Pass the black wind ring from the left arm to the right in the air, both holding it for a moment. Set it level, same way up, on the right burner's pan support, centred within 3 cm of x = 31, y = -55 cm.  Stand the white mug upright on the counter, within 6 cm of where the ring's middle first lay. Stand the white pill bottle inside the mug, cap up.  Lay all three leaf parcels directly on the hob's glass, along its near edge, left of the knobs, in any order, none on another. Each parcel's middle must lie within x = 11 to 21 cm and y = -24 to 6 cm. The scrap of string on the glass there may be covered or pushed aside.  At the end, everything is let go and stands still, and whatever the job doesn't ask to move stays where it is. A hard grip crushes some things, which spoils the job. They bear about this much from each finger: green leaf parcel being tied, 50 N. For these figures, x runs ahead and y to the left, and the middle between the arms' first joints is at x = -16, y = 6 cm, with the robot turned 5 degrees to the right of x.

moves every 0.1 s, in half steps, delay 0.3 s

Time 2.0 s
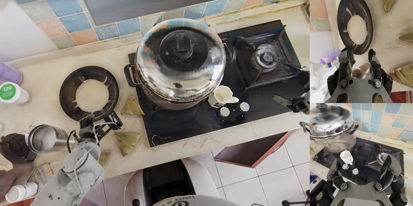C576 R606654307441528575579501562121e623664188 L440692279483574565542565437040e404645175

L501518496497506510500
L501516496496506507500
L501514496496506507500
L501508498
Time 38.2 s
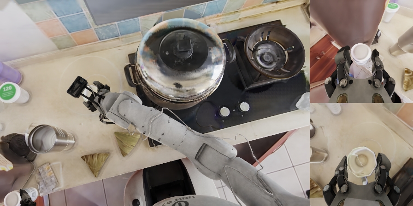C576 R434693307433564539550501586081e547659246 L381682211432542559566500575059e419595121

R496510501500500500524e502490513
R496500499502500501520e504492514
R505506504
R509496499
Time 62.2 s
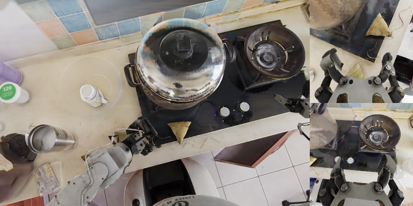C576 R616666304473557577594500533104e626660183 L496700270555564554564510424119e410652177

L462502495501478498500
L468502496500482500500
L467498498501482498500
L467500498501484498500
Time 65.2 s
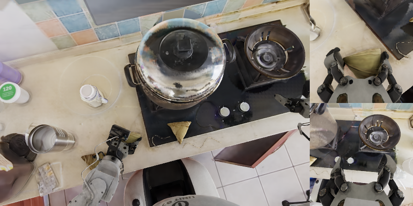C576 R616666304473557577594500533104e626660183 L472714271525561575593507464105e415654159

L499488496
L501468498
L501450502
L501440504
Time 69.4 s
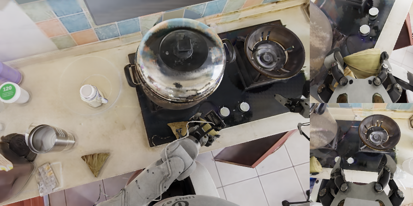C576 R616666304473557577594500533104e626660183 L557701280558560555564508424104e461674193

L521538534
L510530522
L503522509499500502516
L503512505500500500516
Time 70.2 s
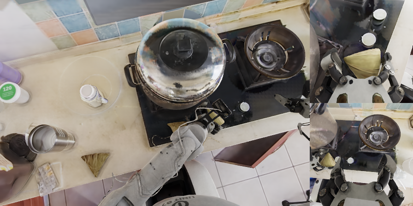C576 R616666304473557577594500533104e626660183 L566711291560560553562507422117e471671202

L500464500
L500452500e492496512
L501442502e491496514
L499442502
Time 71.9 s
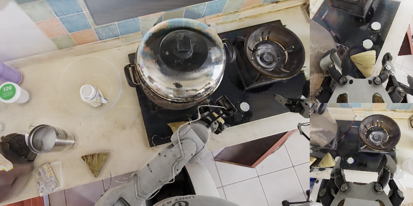C576 R616666304473557577594500533104e626660183 L564698289558561554564507423119e469671202

L446502450
L445502454498498499500
L440502457496496499500e462506438
L436502462e464502439
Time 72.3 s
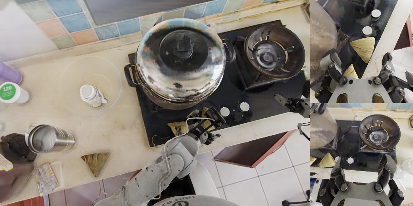C576 R616666304473557577594500533104e626660183 L553698279556562555565507425119e460674193

L436502464498498501500
L434504469
L433502473498498499500
L429502478
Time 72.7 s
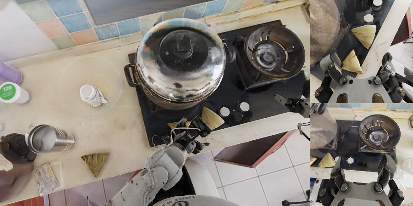C576 R616666304473557577594500533104e626660183 L541698271555563555567505426119e451675182

L431502481498498501500
L430502483498498501500e466484454
L430502483498496501500e467482450
L427504484
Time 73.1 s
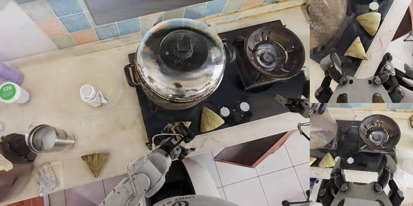C576 R616666304473557577594500533104e626660183 L527699266555564554568504427119e441672174

L429504485498496501500
L426504488
L429502487499496502500
L424502487499494502500e469470457
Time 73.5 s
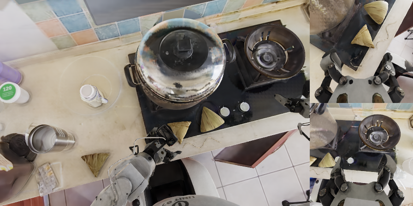C576 R616666304473557577594500533104e626660183 L513700263553565554570503428119e433668166

L429502485499494502500e474470456
L429504487499492504500
L429504485499492504500
L427502484499490504500
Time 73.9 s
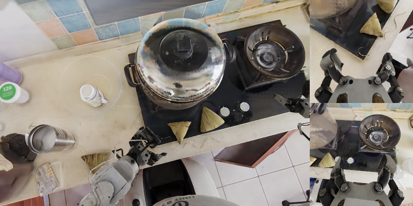C576 R616666304473557577594500533104e626660183 L499700261551566556572503431119e425662159

L427502484501490504500
L428502482501490504500
L429502478500488506500
L429502478500488506500e486456458
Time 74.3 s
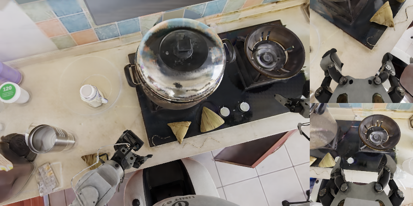C576 R616666304473557577594500533104e626660183 L484701259545567559577504436119e419655152

L432502477500488506500e490456459
L432502477500486506500
L432500475500486506500
L433500473500486506500
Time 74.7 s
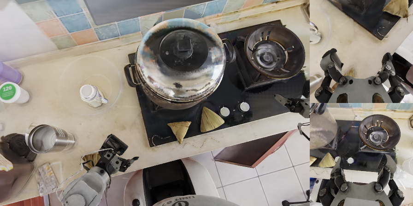C576 R616666304473557577594500533104e626660183 L470701255537568563582508443119e414645144

L433502473501484509500
L437502474501484509500
L446502477500486506500
L461500484501490504500
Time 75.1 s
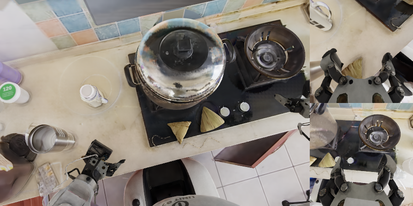C576 R616666304473557577594500533104e626660183 L456700251527569567587512452119e413636137

L471500487501492504500
L474498488501492502500
L478498489501494502500
L481500492501494502500
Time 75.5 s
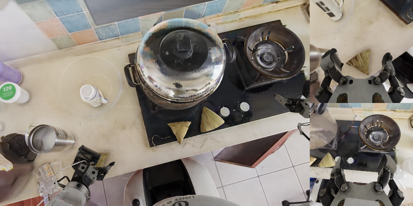C576 R616666304473557577594500533104e626660183 L445701248518570570590517460119e415631131

L485500493
L491498495499496502500
L491500495
L491498495501496502500
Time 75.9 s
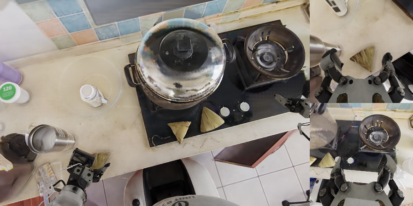C576 R616666304473557577594500533104e626660183 L441701246513569571592519465119e417629128

L491500495501494502500
L494500494
L499500496
hold
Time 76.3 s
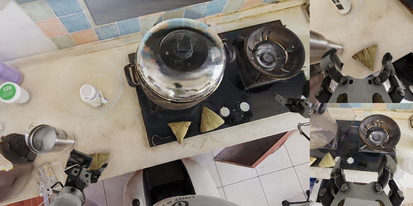C576 R616666304473557577594500533104e626660183 L438700245509569571593520468119e418629127

hold
hold
hold
hold
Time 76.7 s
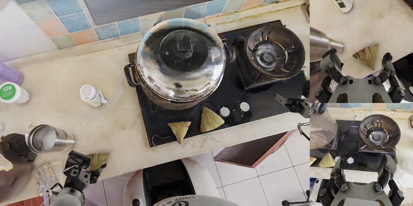C576 R616666304473557577594500533104e626660183 L438701245508569572593521469119e418629127

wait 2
L500522500
L502546501
L500562500
L500562500
L500548500
L500534500
L498520501500498500460
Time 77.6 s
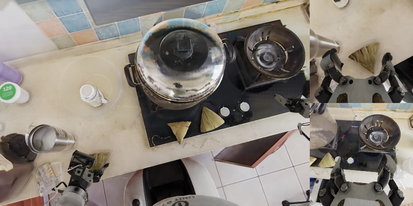C576 R616666304473557577594500533104e626660183 L438709245509569572593521469119e418632128

L498512499500498500460
L498506499500500500466
L499506498498500499475
L499506498498500501476
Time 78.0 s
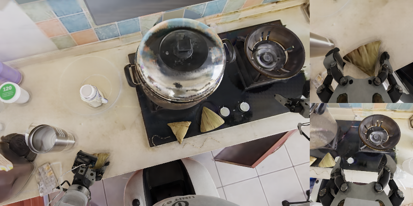C576 R616666304473557577594500533104e626660183 L438715245509569572593521469103e419635130

L499506498498500501476
L499496496
L499486496
L498468499
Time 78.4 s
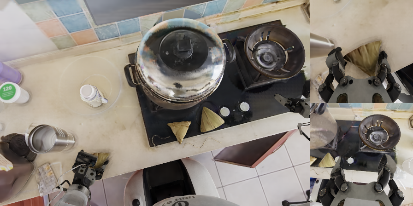C576 R616666304473557577594500533104e626660183 L438715245509569572593521469098e419635130

L499454502
L499446502
L500444500e488466492
L500466500e490476497
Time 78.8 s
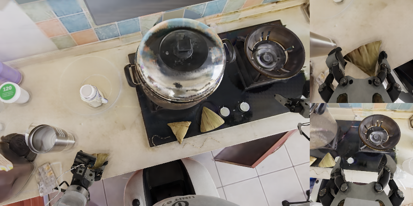C576 R616666304473557577594500533104e626660183 L438711245508570571593520469098e418633129

L500490500
hold
hold
hold
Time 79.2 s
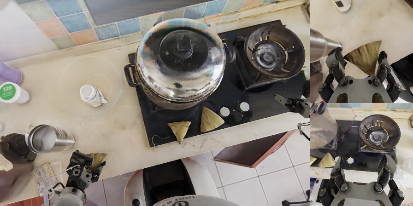C576 R616666304473557577594500533104e626660183 L438702245509569572593521469098e417629128

L524500511500508500490
L550502522500518500490
L564500530500522500490
L566500531500522500490
L567498533502522499490
L567498533502522499490
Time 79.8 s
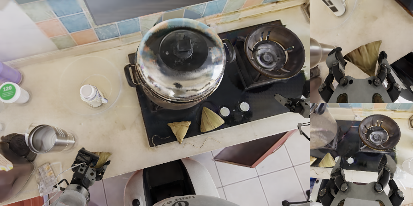C576 R616666304473557577594500533104e626660183 L445703247514570570590521462098e414631132

L565498533500522500490
L565498533500522500490
L567496535502520499490
L567498533502520499490
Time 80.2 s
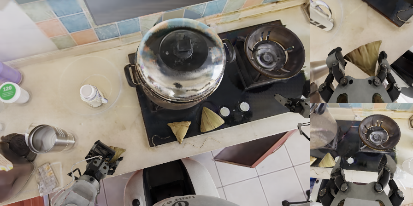C576 R616666304473557577594500533104e626660183 L458703253525570567583520448098e412638140

L567498533502518499490
L565496534502516501490
L567498535502516499490
L567500535502518499490
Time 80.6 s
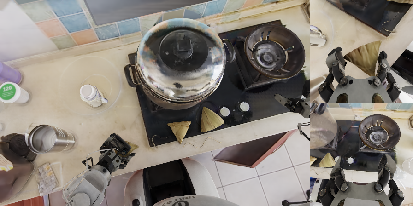C576 R616666304473557577594500533104e626660183 L471703258534570563575520437098e414648149

L565506534500518500490
L565506534500518500490
L565510533501520498490
L565514533500520500490
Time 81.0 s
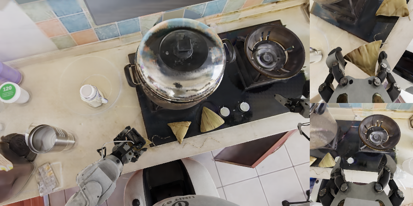C576 R616666304473557577594500533104e626660183 L484704264542569559567521428098e419658159

L562520531500520500490
L558524528502518501490
L538528520500512500490e531520528
L524526511500508500490e523514513
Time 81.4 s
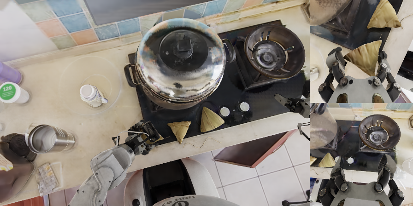C576 R616666304473557577594500533104e626660183 L497707270549570552556520420097e425665169

L508518507500502500514
L505512504500500500514
L504504501501500498511
hold
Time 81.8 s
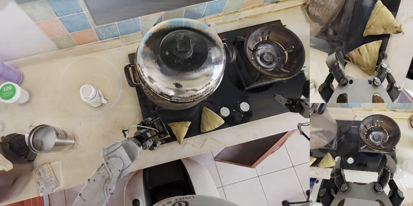C576 R616666304473557577594500533104e626660183 L504712274553570548550521416098e430668175

L500488500
L498476499
L494452500
L489438501
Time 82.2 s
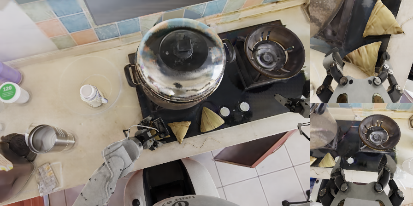C576 R616666304473557577594500533104e626660183 L504712274553569549550521416110e430668175

L475428501
L463428497
L459444498
L463458497e486490491
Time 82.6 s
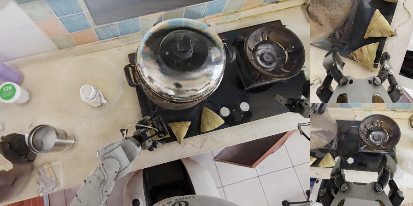C576 R616666304473557577594500533104e626660183 L503703273554569548550520416110e429667175

L478480497e495498494
L494494500
hold
hold
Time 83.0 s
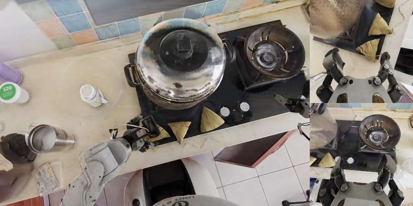C576 R616666304473557577594500533104e626660183 L496693272554569549550521416110e425665175

hold
hold
hold
hold
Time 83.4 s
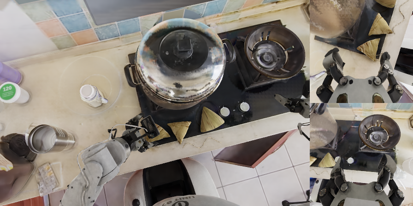C576 R616666304473557577594500533104e626660183 L496693272553569549550521416110e425665174

hold
hold
hold
hold
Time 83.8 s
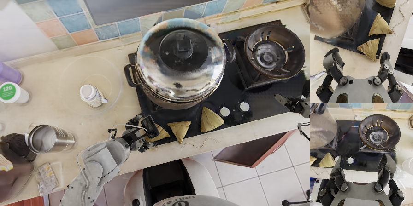C576 R616666304473557577594500533104e626660183 L496693272553569549550521416110e425665174

hold
hold
hold
hold
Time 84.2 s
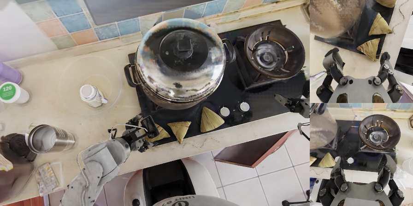C576 R616666304473557577594500533104e626660183 L496693272553569549550521416110e425665174

done
